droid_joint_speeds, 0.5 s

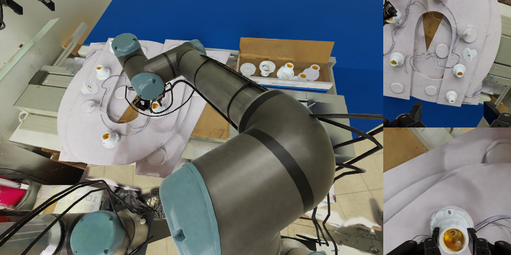R joints 129 -55 74 -109 -90 -10, 473 273 114, 0 0 -100, -76 65 0, 43. L joints 102 -93 79 -101 -90 -1, 521 526 484, 41 9 -91, -22 98 0, 88. Camera 78 -7 752, 44 15 -89, 17 -98 -8

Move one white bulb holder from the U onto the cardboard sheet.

[-0.36, 0.09, -0.19, 0.11, 0.01, -0.43, 0.97, 0.00, 0.00, 0.00, 0.00, 0.00, 0.00, 0.00]
